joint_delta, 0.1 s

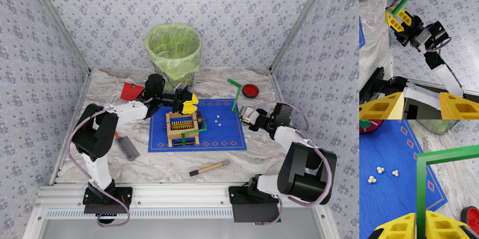R joints -19 79 35 -4 -45 -77, 337 -294 117, 67 52 -53, 74 -41 53, 8. L joints -30 110 68 30 70 -88, 322 -61 224, -17 -98 -8, 16 -11 98, 33. Camera -112 -2 853, 50 0 -87, 0 -100 -1

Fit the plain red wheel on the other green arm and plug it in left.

R529467451669426483492 L500500500500500500499
